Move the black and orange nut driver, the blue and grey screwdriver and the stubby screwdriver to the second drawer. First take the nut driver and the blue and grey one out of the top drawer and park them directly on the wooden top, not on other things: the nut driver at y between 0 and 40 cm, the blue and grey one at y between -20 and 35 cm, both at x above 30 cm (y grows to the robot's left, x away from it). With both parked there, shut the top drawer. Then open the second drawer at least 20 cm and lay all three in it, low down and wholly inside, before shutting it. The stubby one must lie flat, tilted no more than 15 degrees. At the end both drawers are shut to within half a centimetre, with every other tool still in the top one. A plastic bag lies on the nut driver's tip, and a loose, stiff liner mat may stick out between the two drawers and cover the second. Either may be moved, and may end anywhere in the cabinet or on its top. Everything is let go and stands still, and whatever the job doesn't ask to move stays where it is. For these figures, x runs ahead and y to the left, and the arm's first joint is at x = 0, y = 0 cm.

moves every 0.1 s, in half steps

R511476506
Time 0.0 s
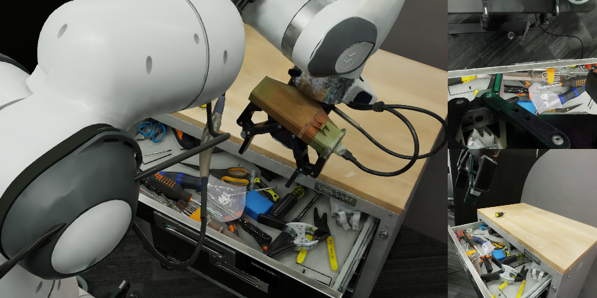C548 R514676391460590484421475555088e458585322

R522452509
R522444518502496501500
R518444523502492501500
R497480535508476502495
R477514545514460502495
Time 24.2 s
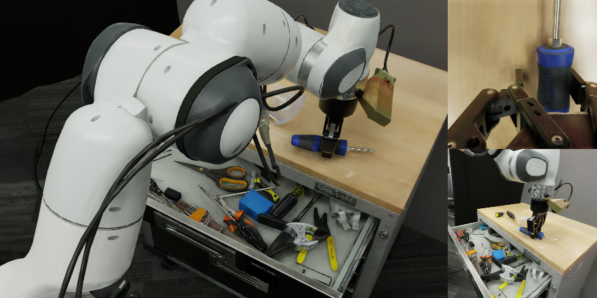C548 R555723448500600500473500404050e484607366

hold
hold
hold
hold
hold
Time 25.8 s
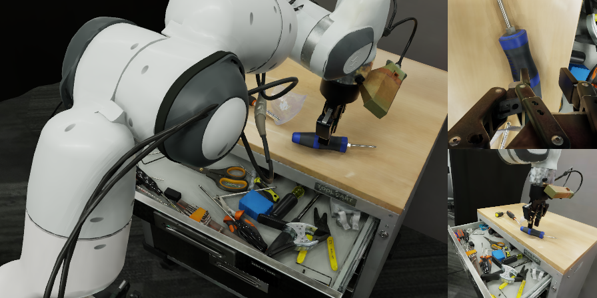C548 R551710442494600500448496415036e479601359

R399486379489582520487
R396486375489584520493
R394488375491584520488
R391490376491584520493
R389498371491584520491
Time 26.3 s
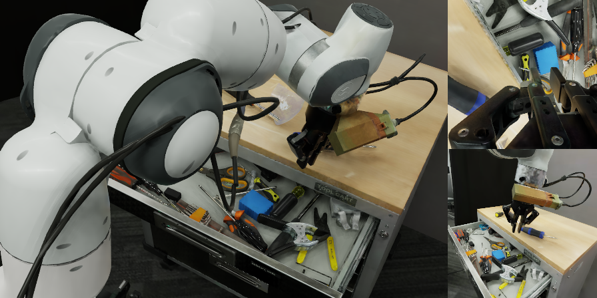C548 R537710424481598501414483452017e473593347

R387504369492584518500
R387514369492584518493
R389522369493584516500
R391530370493584515493
R393534370493586515500
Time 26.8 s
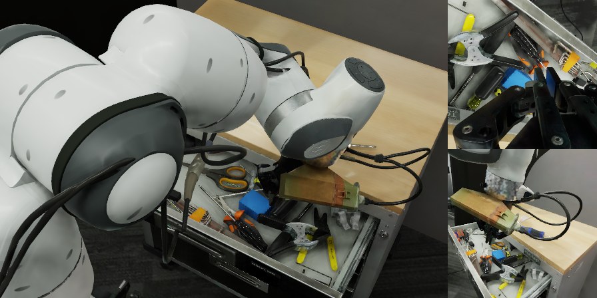C548 R521715403469595507405469502007e465587333

R399538377494586513492
R405542385494586513500
R420560404498570512500
R429576420503556511500
R452600447509536511500
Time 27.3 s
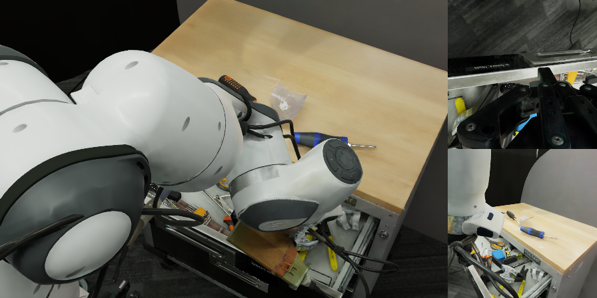C548 R508726387465591521419460542001e461585323

R469620467512522508500
R488618486511510506499
R500612494505504504499
R509584505
R518556516
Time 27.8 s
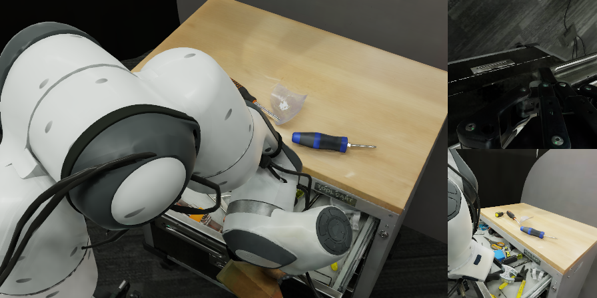C548 R506743386463587532425452545001e470588336

R521530526
R520514530
R517506533
R512504533499500502499
R521502551510506503499
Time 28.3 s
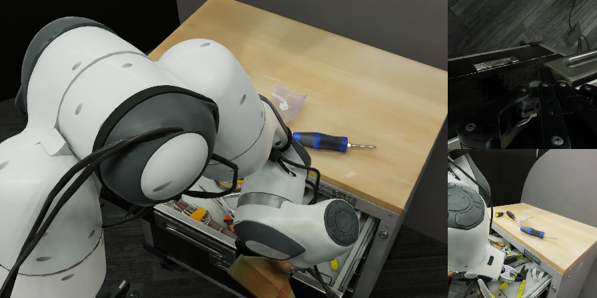C548 R510746390464588531424453545001e474591343

R535498579518512504499
R554494610530516506499
R568490632536518505499
R577488645540518507499
R581488651542520507499
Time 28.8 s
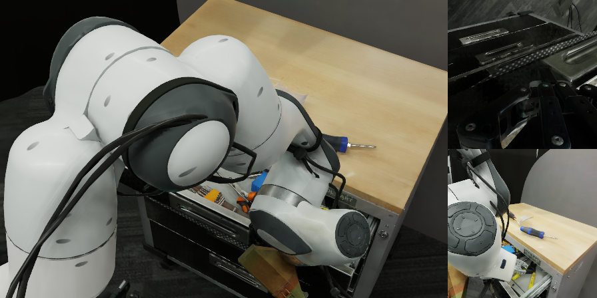C548 R516746402466582546429445545001e478595349

R580488648542520507499
R577488643540518507499
R567488623530512506499
R556488605522508505499
R545488586513504504499
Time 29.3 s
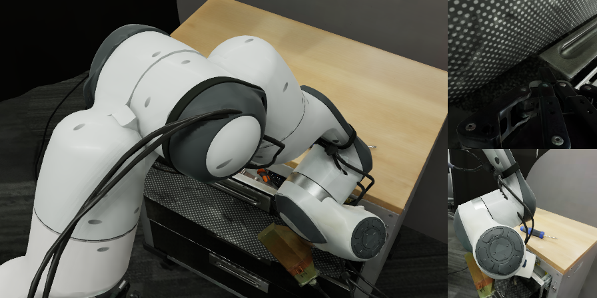C548 R529746424470570565434436539001e486603357

R538488571509504505499
R529488558506504506499
R524490548504504506499
R520490542504504506499
R519490540503504505499
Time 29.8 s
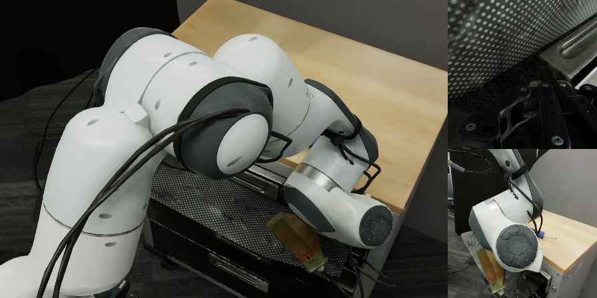C548 R533746431470569566434435538001e488605360

R519490540503504505499
R519492540502504507499
R520492542502504507499
R520492542503504505499
R516492535503502505499
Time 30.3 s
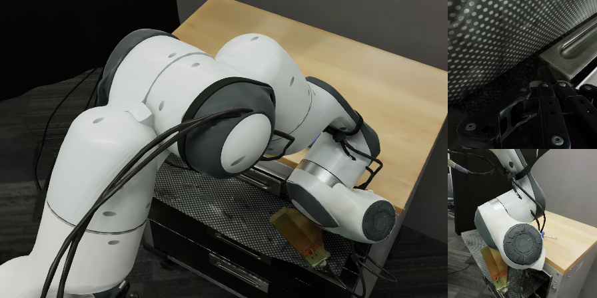C548 R535746434470569566435435538001e488607361

R514490534503502505499
R514490534
R514488534
R516488535
R514488534
R514488534
R514488534
R492484518499500504499
R468480502495498503499
R437474481489496501499
R404470458485492499499
